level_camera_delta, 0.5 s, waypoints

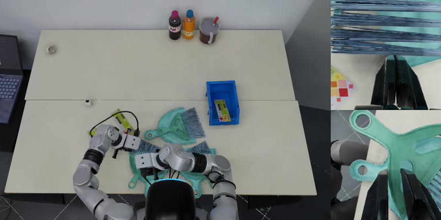R -85 1031 222, -52 83 -20, -19 11 97, 14. L -158 1102 326, 41 91 -10, -25 0 -97, 0. Camera 1117, -2 91 41, 100 2 0

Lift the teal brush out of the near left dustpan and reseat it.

R508506500501487501486 L471436513501478500500
